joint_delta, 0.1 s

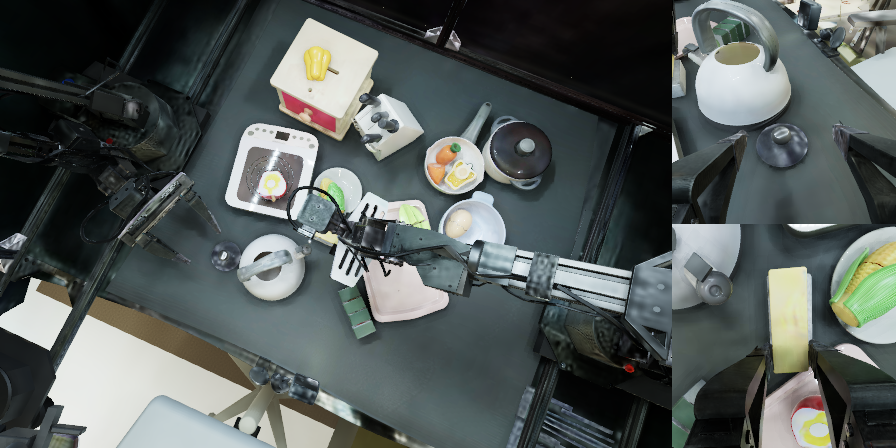R joints 5 22 10 -4 35 10, -44 29 45, 0 38 -93, 100 -1 -1, 27. L joints -83 19 83 -62 -80 -12, -156 258 61, -31 -91 -28, -95 32 0, 66. Camera -120 8 721, 14 6 -99, 40 -92 0

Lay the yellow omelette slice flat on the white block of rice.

R495507501501492496497 L500500500500500500499
